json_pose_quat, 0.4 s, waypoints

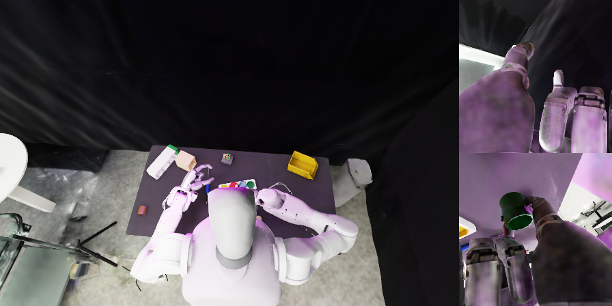R 278 -44 101, -18 19 -96, -71 -70 -1, 34, tips -45 -74 199, -45 -120 200, -25 -78 97, -4 -80 91, 14 -84 82. L 416 126 241, 23 -97 -7, 97 22 13, 50, tips -48 73 195, -47 135 196, -22 83 95, -3 85 90, 15 90 78. Camera -93 -1 1357, 50 3 -87, 4 -100 -1
{"right": {"position": [0.278, -0.044, 0.101], "rotation": [0.055, -0.915, 0.382, 0.121], "gripper": 0.034, "thumb": [-0.045, -0.074, 0.199], "index": [-0.045, -0.120, 0.200], "middle": [-0.025, -0.078, 0.097], "ring": [-0.004, -0.080, 0.091], "little": [0.014, -0.084, 0.082]}, "left": {"position": [0.416, 0.126, 0.241], "rotation": [0.562, 0.490, 0.544, -0.385], "gripper": 0.050, "thumb": [-0.048, 0.073, 0.195], "index": [-0.047, 0.135, 0.196], "middle": [-0.022, 0.083, 0.095], "ring": [-0.003, 0.085, 0.090], "little": [0.015, 0.090, 0.078]}}

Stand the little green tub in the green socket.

{"right": {"position": [0.418, -0.084, 0.118], "rotation": [0.051, -0.907, 0.399, 0.122], "gripper": 0.020, "little": [0.014, -0.085, 0.082]}, "left": {"rotation": [0.563, 0.490, 0.544, -0.384], "gripper": 0.054, "thumb": [-0.047, 0.073, 0.195], "index": [-0.047, 0.134, 0.196]}}
